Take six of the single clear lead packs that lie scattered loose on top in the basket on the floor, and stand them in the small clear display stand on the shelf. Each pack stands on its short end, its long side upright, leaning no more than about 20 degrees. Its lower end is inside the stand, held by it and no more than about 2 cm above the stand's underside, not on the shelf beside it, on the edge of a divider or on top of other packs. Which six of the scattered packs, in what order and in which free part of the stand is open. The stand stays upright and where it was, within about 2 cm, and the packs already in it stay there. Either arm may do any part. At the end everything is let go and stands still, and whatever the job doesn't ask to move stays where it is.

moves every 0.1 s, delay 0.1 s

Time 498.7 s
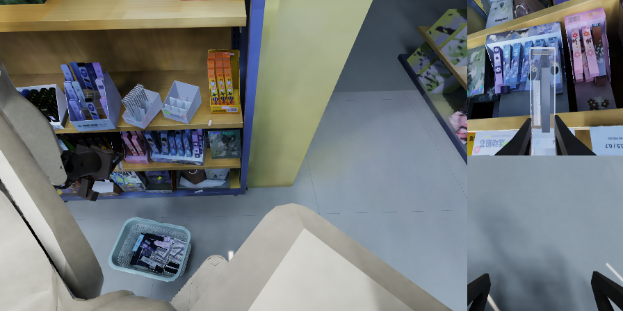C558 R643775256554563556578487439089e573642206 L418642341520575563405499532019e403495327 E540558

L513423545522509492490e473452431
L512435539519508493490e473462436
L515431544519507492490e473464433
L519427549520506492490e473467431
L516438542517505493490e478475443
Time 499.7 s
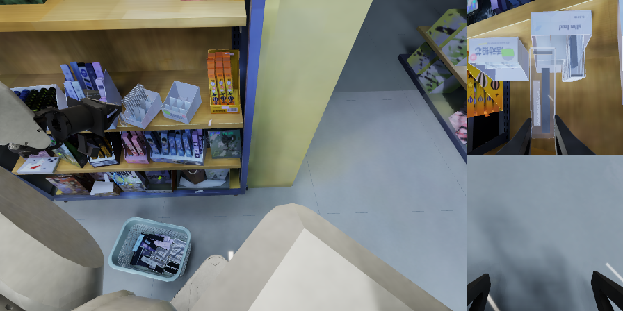C558 R643775256554563556578487439089e573642206 L425612361536551579409499542019e391478300 E540558

L500502499
L500502499
L500502499
L504500510
L508499521499501499490
L510497528e482511485
L507496530500500499490e478514482
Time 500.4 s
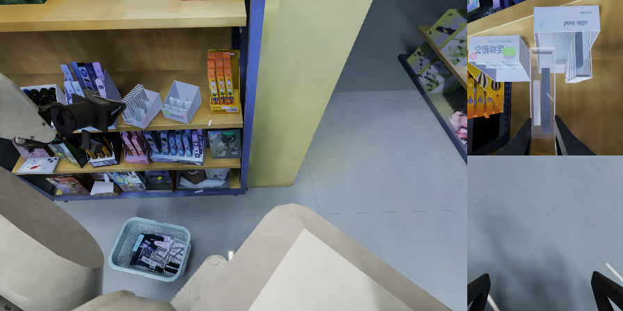C558 R643775256554563556578487439089e573642206 L427612363537552577410500543019e391478300 E540558

L510496532e479516487
L512495533
L511498529
L508501527
L508502527
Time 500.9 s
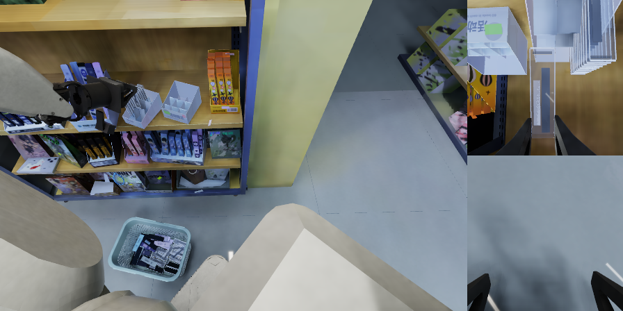C558 R643775256554563556578487439089e573642206 L432610378538552577410501544019e384484297 E540558

L509501527e494515506
L505502517e495511503
L505500515
L504500516
L504500518
